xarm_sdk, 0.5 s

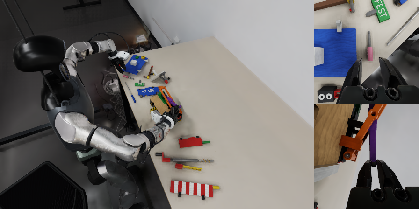R 427 -84 107, 80 59 -14, -3 27 96, 10. L 289 340 49, 28 -31 -91, -73 -69 1, 28. Camera 117 -545 792, 26 58 -77, 92 -40 0
right.set_servo_cartesian([427.3, -83.8, 106.8, 98.0, 13.6, 128.3])
right.set_gripper_position(101)
left.set_servo_cartesian([289.3, 339.7, 48.7, 179.2, -24.6, -46.3])
left.set_gripper_position(294)

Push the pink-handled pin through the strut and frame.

right.set_servo_cartesian([427.0, -83.9, 106.6, 98.0, 13.6, 128.3])
right.set_gripper_position(0)
left.set_servo_cartesian([290.1, 338.0, 35.3, 179.2, -25.1, -45.6])
left.set_gripper_position(291)
